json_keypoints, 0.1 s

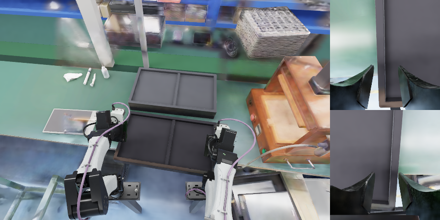R 168 -240 80, 61 -3 -79, -13 -99 -6, 47. L 255 213 83, 60 -16 -78, -20 -98 4, 47. Camera -180 -25 945, 56 1 -83, 0 -100 -2
{"right": {"points": [94.8, -236.0, 175.3, 172.6, -206.6, 82.6, 163.9, -272.5, 78.3]}, "left": {"points": [183.2, 231.9, 177.2, 248.6, 180.4, 84.4, 262.0, 246.0, 81.7]}}

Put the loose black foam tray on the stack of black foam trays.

{"right": {"points": [91.4, -241.6, 173.9, 167.8, -221.3, 77.5, 155.9, -287.7, 77.7]}, "left": {"points": [178.6, 237.4, 175.2, 243.1, 190.8, 79.1, 255.0, 258.0, 78.7]}}
